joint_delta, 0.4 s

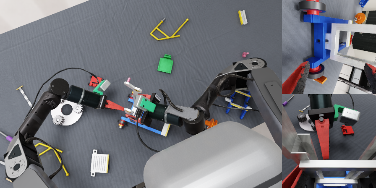R joints 7 154 -37 -88 -82 67, 350 31 167, 63 59 -50, 68 -73 -1, 72. L joints -19 154 -110 -46 75 14, 386 92 91, -55 -67 -50, -36 -35 86, 69. Camera 217 68 923, 21 -10 -97, -44 -90 0

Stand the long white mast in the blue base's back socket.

R491499495494504497460 L500500500500500500501
